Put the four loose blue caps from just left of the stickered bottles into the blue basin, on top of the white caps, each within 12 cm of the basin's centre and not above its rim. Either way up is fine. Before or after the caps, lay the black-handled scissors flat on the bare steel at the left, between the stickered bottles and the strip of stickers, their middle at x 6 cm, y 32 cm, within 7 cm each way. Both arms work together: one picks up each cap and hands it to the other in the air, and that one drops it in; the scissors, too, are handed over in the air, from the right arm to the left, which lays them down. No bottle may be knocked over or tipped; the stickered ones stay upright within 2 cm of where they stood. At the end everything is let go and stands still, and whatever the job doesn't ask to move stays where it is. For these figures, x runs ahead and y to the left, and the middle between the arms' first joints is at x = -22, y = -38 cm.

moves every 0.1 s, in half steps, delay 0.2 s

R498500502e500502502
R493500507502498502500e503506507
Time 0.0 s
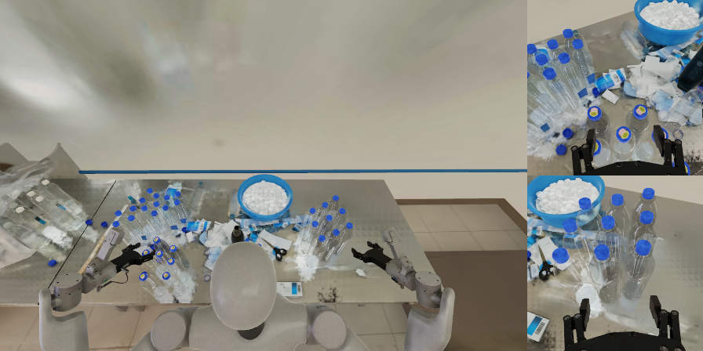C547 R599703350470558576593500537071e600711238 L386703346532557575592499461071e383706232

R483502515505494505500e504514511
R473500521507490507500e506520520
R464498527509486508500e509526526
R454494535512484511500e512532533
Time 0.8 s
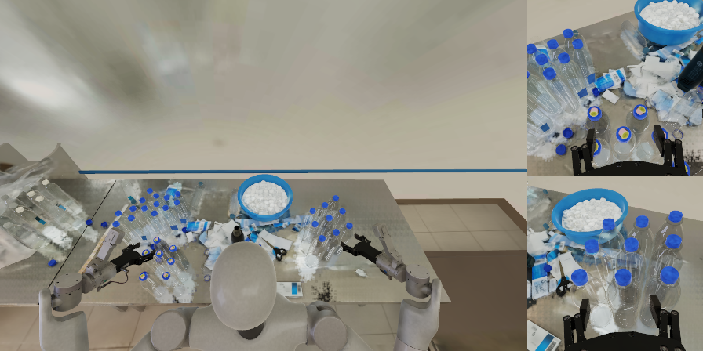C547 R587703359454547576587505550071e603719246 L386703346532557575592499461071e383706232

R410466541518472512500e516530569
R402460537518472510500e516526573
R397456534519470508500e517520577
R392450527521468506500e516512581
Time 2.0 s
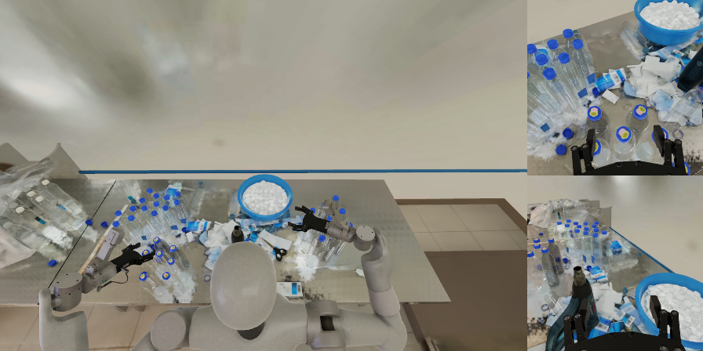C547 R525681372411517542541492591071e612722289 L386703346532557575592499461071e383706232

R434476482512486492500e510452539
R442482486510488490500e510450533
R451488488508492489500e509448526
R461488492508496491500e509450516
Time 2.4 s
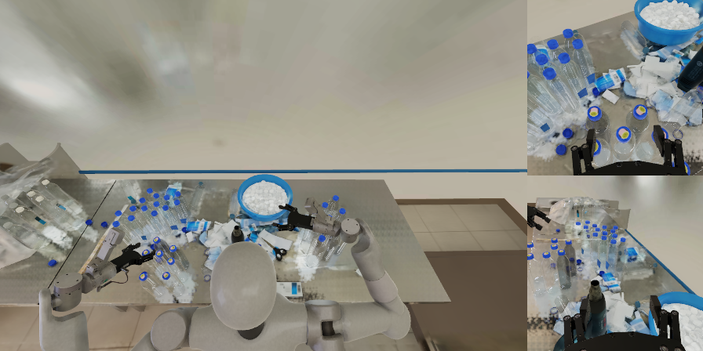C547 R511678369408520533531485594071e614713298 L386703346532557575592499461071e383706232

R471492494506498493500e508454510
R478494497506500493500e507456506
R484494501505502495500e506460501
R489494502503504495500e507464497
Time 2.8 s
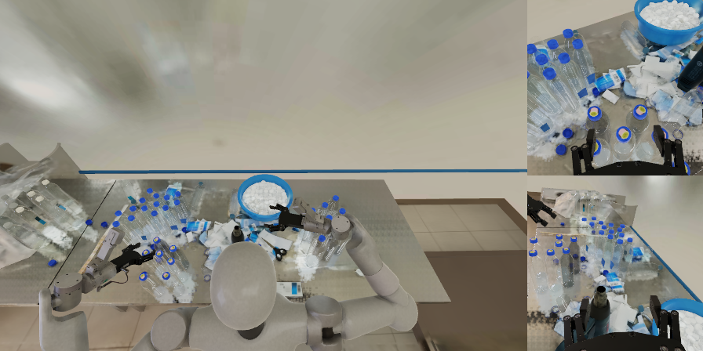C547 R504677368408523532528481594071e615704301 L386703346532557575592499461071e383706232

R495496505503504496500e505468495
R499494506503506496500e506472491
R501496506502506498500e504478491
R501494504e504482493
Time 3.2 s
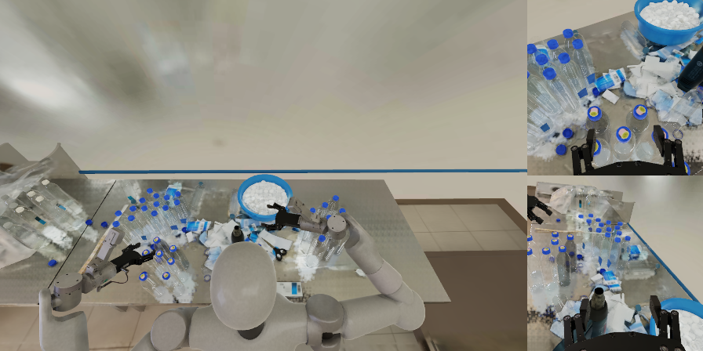C547 R502677369410525535530479593071e616698300 L386703346532557575592499461071e383706232

R503498505500504498500e504486493
R503496505e501490494
R502496502e501494496
Re501498496
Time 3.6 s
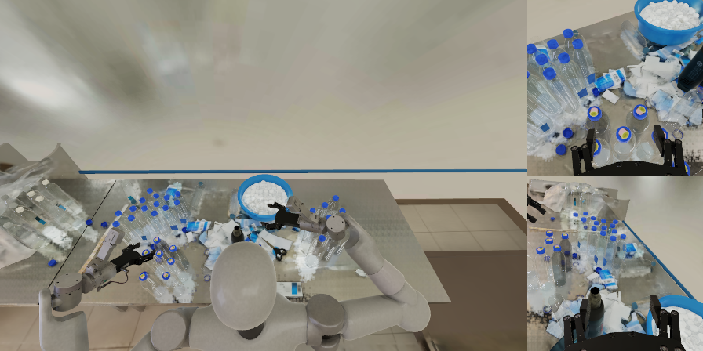C547 R502677370411526537532479592071e617695299 L386703346532557575592499461071e383706232

hold
hold
hold
hold
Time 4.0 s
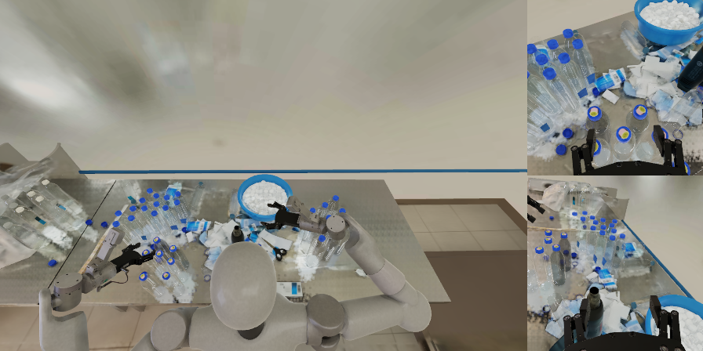C547 R502676370411526538533478592071e617694299 L386703346532557575592499461071e383706232

R497494504502500502500e500500502
R485484511502498509500e496504518
R465472521501496516500e487508542
R443462529501492523500e478510569
R421454535501490527500e468506587
R401456537499490526500e454496603
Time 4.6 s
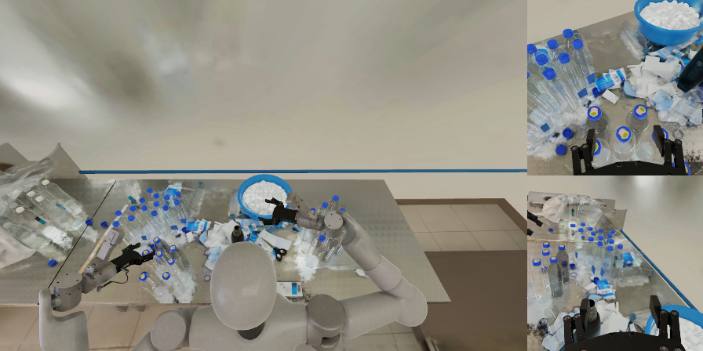C547 R498672374409518537534480592071e615695305 L386703346532557575592499461071e383706232

R379462534499488522500e438482612
R357472528499488516500e423466615
R340488522500492510500e407450612
R330506512502494502500e395434601
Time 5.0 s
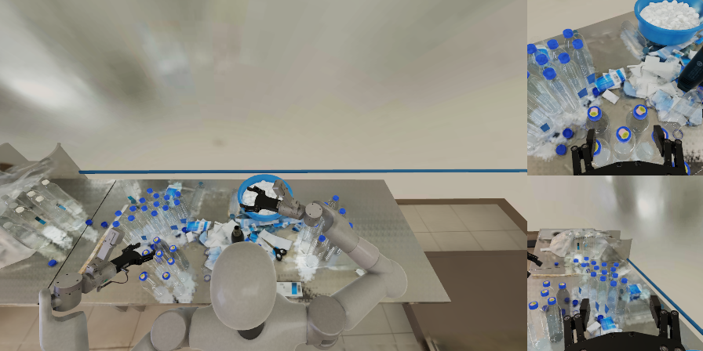C547 R478665384405501532532487594071e605693324 L386703346532557575592499461071e383706232

R329528505503498495500e386420585
R340542504508502489500e380410565
R357554501515504485500e378408544
R378558505520508482500e383410525
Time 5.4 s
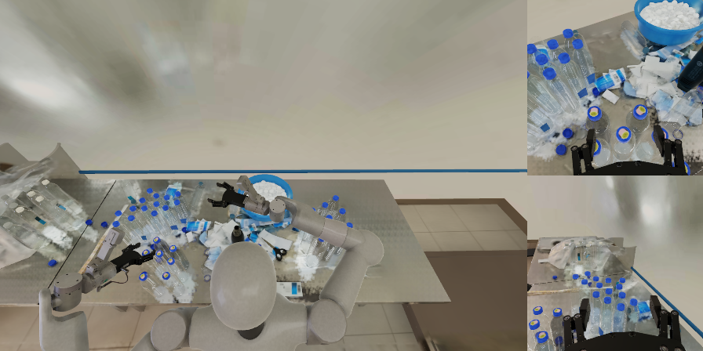C547 R442669389406500533533487594071e582678343 L386703346532557575592499461071e383706232

R400554510522510480500e388416509
R424546513524510483500e400428498
R446534513521510486500e418442491
R463524511519508490500e439458489
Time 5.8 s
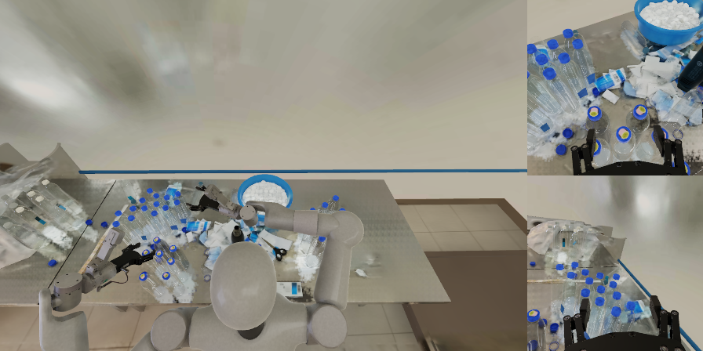C547 R423680393409505541538470587071e562663347 L386703346532557575592499461071e383706232

R477510503512504492500e463476492
R490506498505500495500e485490495
R496502497
hold
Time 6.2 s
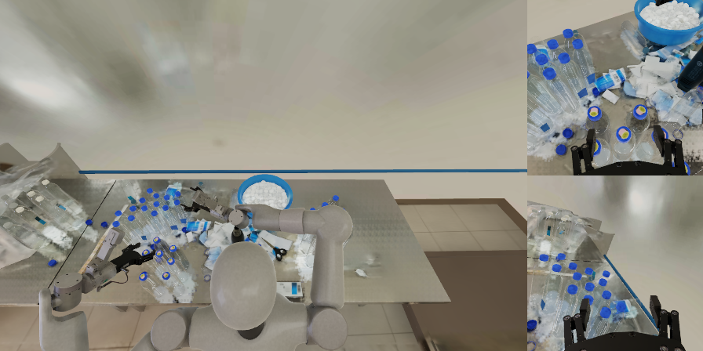C547 R418683395411506545540461583071e552656346 L386703346532557575592499461071e383706232

R496502497
R496502497
hold
hold
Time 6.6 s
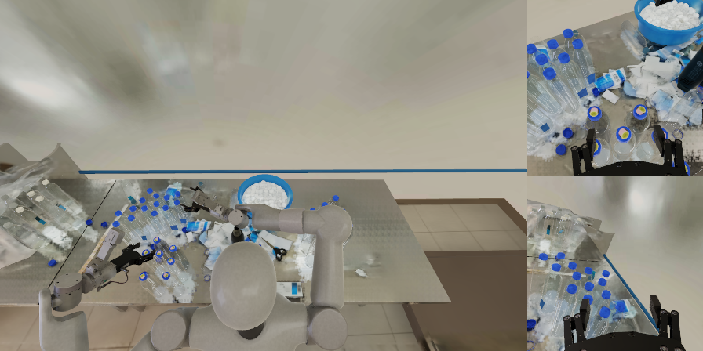C547 R418683395411506545540460583071e552656346 L386703346532557575592499461071e384706232

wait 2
L484510501498498498500e503498496
L443536498498492489500e508490489
L396576491493484482500e515482479
L361616469490476481500e520476473
L356638446485472483500e522474474
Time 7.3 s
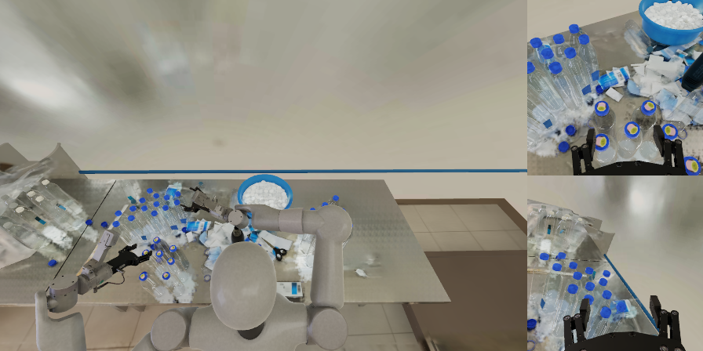C547 R418683395411507545539460583071e552656346 L376710345532556576594493465071e385705230

L378630430484474487500e519474477
L424590443489482494500e513482484
L469540471495492497500e507492493
L493510493
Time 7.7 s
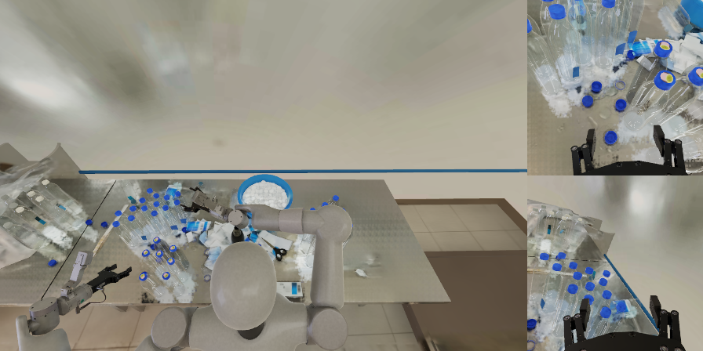C547 R418683395411507545539460583071e552656346 L354731336525559576597484481071e388701227

hold
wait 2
L501540516492508509500e482500517
L510622551476528526500e446498554
L526674573468548538500e421496588
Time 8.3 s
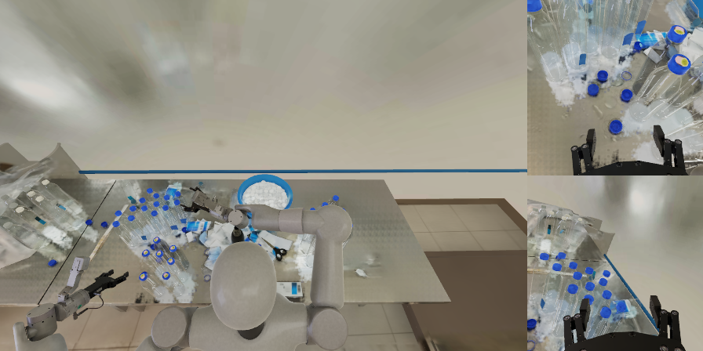C547 R418683395411507545539460583071e552656346 L351736334524562575597484482071e387700227

L531640557473544531500e437496579
L517560524489520514500e471498539
L503512507
hold
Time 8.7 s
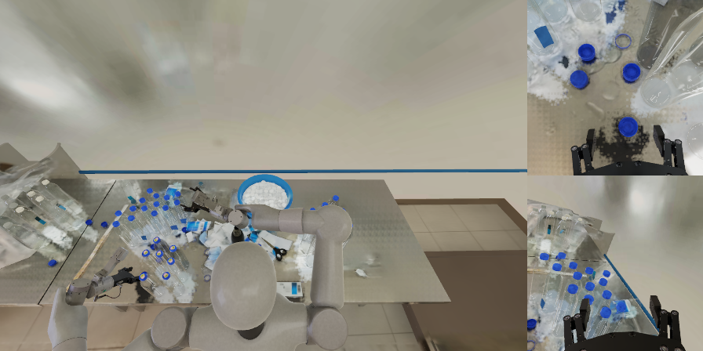C547 R418683395411507545539460583071e552656346 L355764345526579555591500458071e377699239

hold
hold
hold
L504510501500500500475
L508522502500500500475
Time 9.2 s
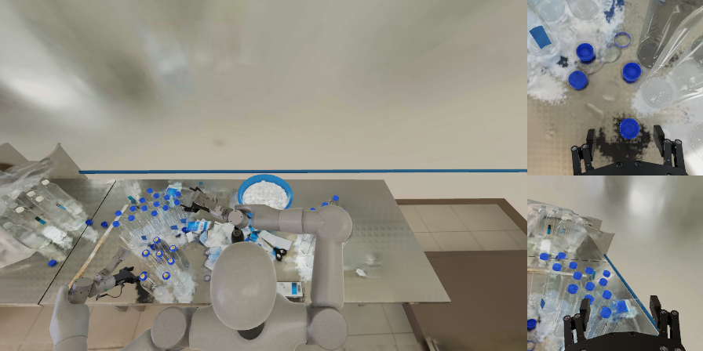C547 R418683395411507545539460583071e552656346 L355764345525579555591500459071e376699240

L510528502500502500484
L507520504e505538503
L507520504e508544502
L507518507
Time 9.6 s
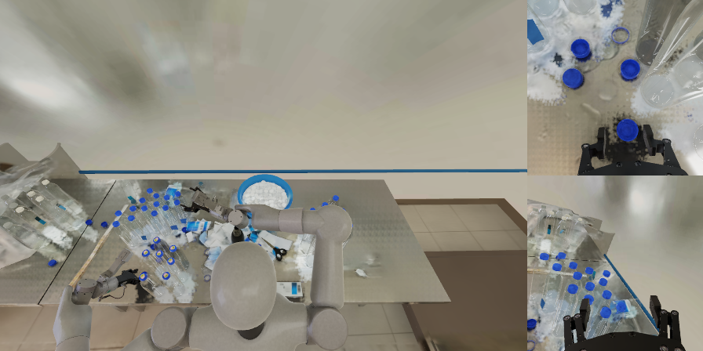C547 R418683395411507545539460583071e552656346 L356768344525580555591500458047e376700240

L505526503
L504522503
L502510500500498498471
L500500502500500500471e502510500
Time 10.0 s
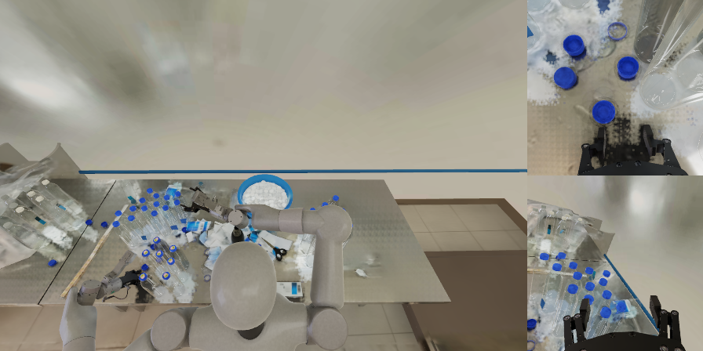C547 R418683395411507545539460583071e552656346 L357774345525579555591500458047e377706240

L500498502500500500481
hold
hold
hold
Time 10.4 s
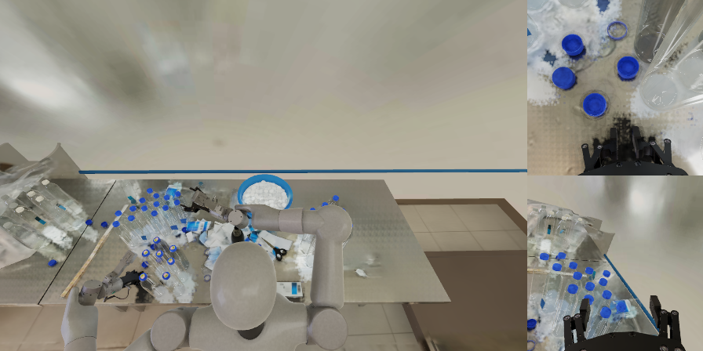C547 R418683395411507545539460583071e552656346 L357773345525579555591500458018e377706241

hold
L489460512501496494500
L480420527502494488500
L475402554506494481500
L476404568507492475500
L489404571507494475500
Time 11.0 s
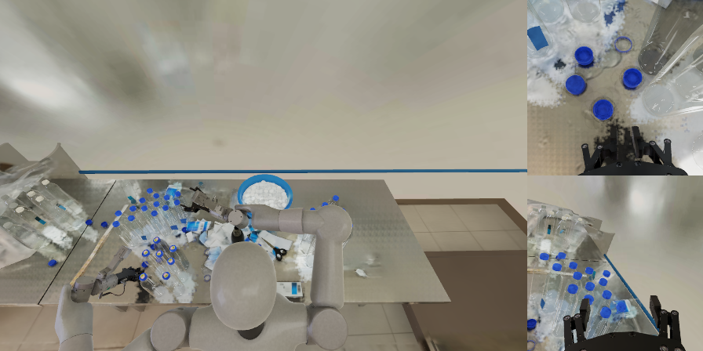C547 R418683395411507545539460583071e552656346 L355764349530577557592493461018e375706243

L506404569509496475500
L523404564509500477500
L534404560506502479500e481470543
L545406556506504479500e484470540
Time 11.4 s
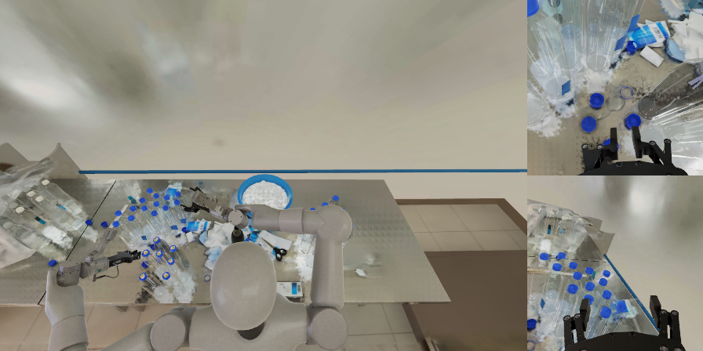C547 R418683395411507545539460583071e552656346 L356742364543566562590475464018e369702256

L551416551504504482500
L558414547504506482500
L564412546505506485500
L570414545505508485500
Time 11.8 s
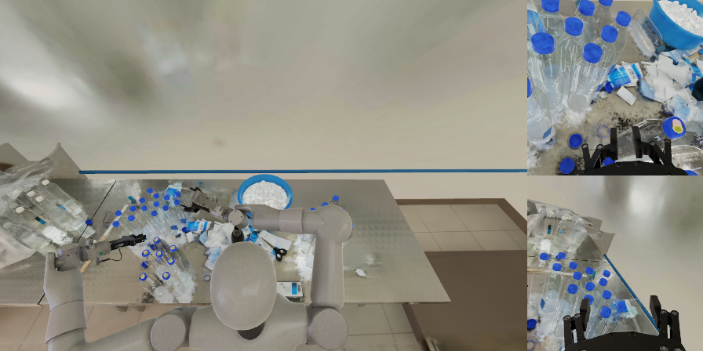C547 R418683395411507545539460583071e552656346 L365726373553557563585464461018e366698263

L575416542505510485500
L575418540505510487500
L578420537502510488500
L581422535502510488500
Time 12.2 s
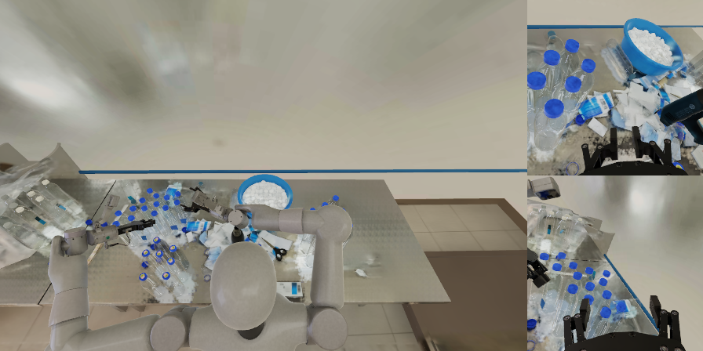C547 R418683395411507545539460583071e552656346 L381706383564547561576454455018e364694271

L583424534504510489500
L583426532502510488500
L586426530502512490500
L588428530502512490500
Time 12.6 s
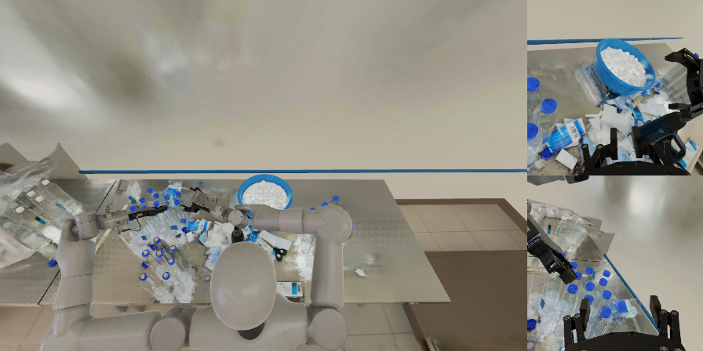C547 R418683395411507545539460583071e552656346 L398690390573539557568447449018e364689280

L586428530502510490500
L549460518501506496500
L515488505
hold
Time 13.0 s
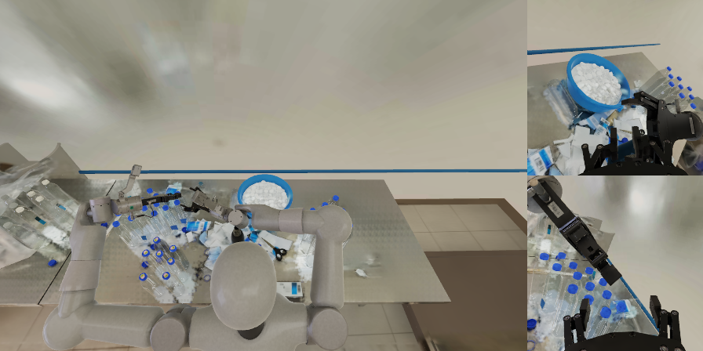C547 R418683395411507545539460583071e552656346 L414678395579533552561443444018e364684287

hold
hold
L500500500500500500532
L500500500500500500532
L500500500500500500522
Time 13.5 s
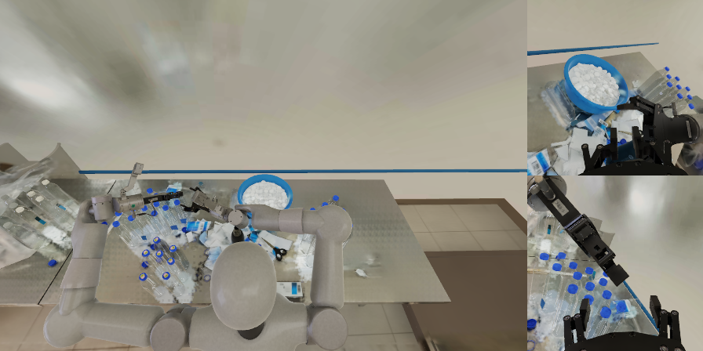C547 R418683395411507545539460583071e552656346 L414678395579533552561443444028e365684288

L500500500500500500505
hold
hold
L500500500
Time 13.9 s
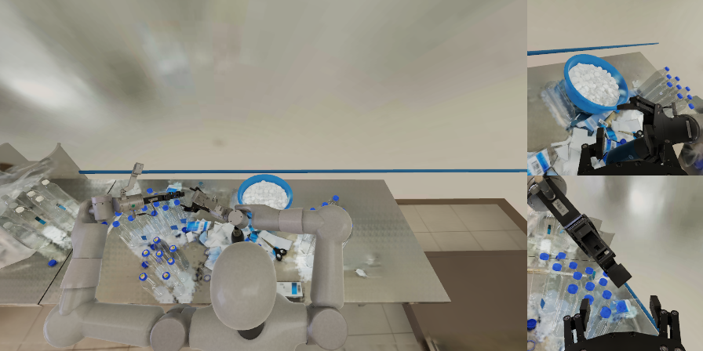C547 R418683395411507545539460583071e552656346 L414678395579533552561443444049e364684287

L500500500
L500500500
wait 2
L471524504498494500500e498508491
L398594508489476502500e495530464
L316678490479458504500e495548427
L266738445467448510500e500550400
L355652450476468505500e503528435
L370644420476470507500e508516432
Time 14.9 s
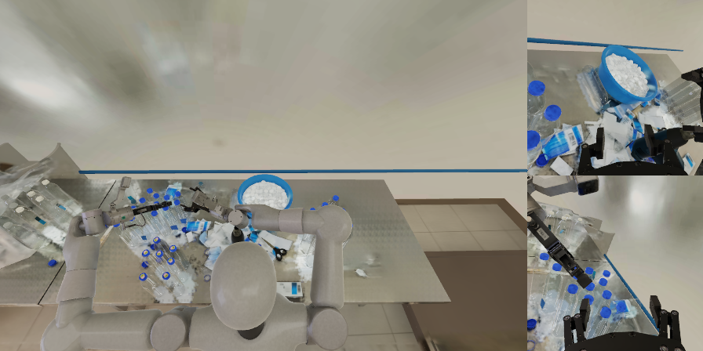C547 R418683395411507545539460583071e552656346 L388702394565542563572442463050e364690279

L352662386472468515500e514512421
L370638387473472513500e515506430
L453552449489490504500e506500473
L494510491
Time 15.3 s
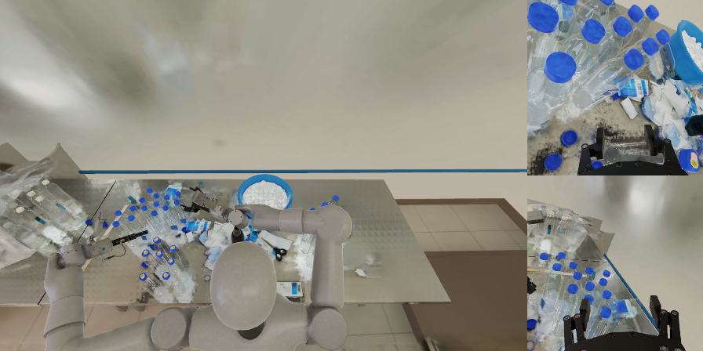C547 R418683395411507545539460583071e552656346 L355737373544561566583445495050e366694264

hold
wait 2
L498506498501502504500e501500496
L489520494505506517500e502502492
L483540484508514530500e505506485
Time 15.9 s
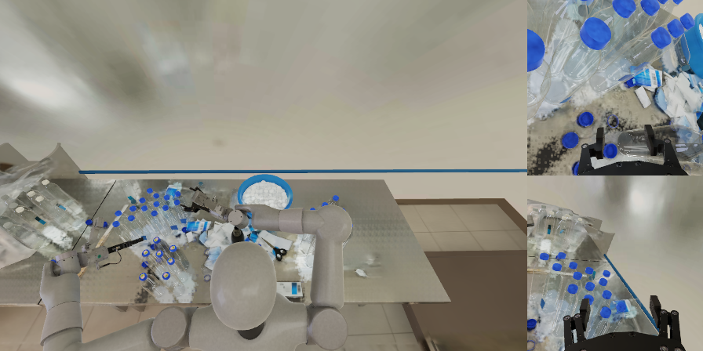C547 R418683395411507545539460583071e552656346 L353739372543561566584446496050e366694261

L483556474508522538500e506508481
L489564465507530544500e506510479
L499568457507538546500e509510477
L508566453506544542500e509510477
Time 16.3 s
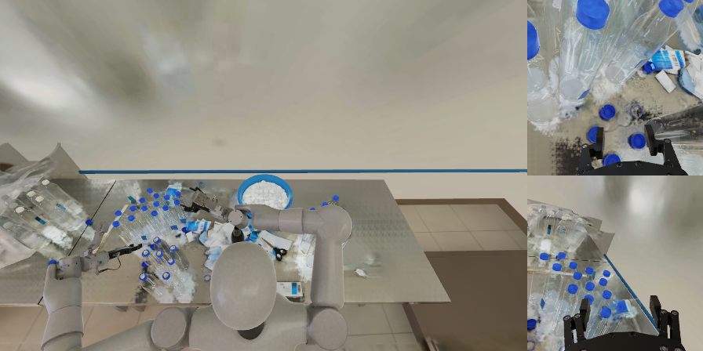C547 R418683395411507545539460583071e552656346 L349749367534569564594472479050e367695258

L514560450501542535500e508510481
L515548458499534524500e507508485
L514530474499522514500e504504491
L506512489499508506500e501502496
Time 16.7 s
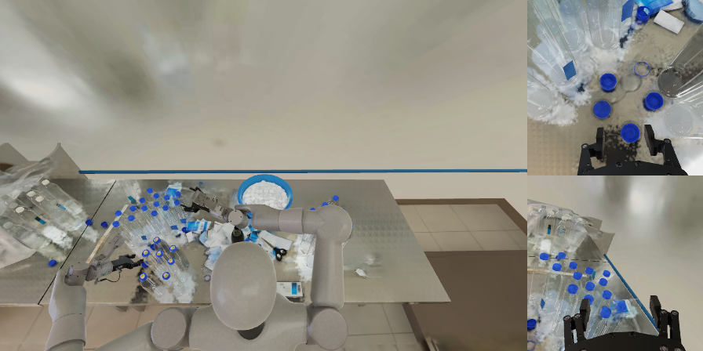C547 R418683395411507545539460583071e552656346 L350761358533576556589496454050e369697254

L505502497
hold
hold
hold
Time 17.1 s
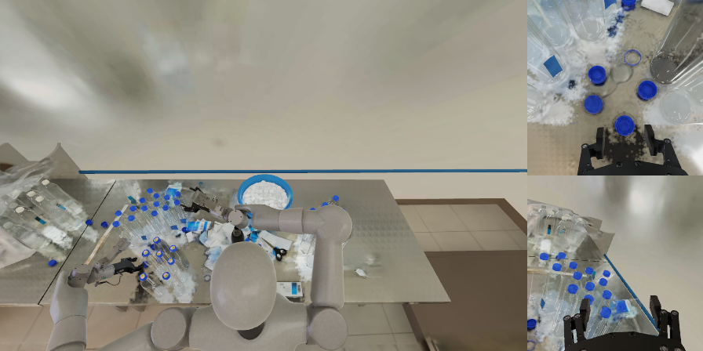C547 R418683395411507545539460583071e552656346 L351763356533578554586500448050e369697253

hold
L504512503
L505524505
L507528507
L505522507e501522506
L503522507e501524506
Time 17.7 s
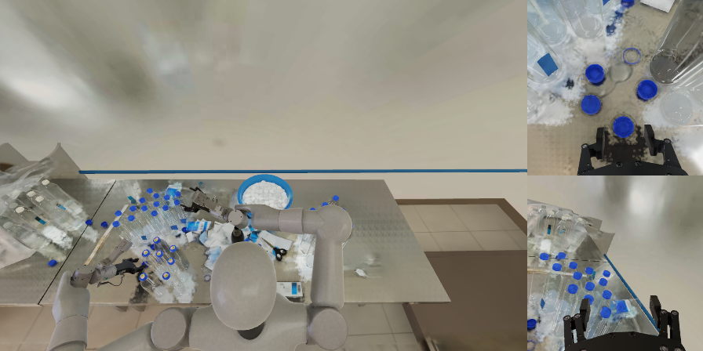C547 R418683395411507545539460583071e552656346 L352766356533578554586500448050e369698254

L504522511
L504526509
L505522507
L501512504502500500468
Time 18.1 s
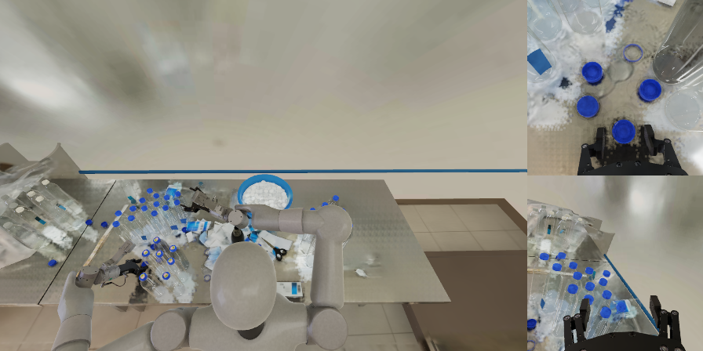C547 R418683395411507545539460583071e552656346 L353771357533578554586500448050e369700255

L499502504502500500468
L498500502500500500478
L498500502500500500490
L500500502500500498490
